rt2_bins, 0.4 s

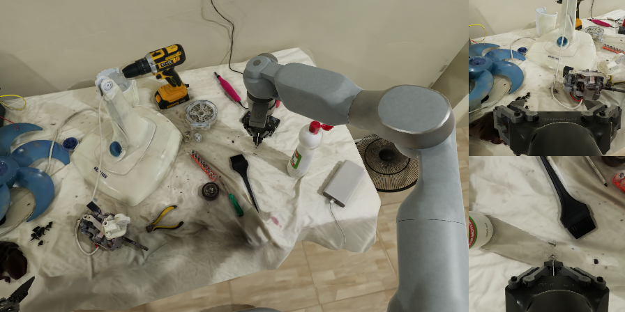R 601 -143 19, -1 0 -100, 40 92 0, 3. L 299 475 165, 75 -28 -60, -36 -93 -1, 102. Camera 95 33 846, 50 -10 -86, -19 -98 0

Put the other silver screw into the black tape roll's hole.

0 128 128 152 128 127 128 253 128 128 128 128 128 128 0
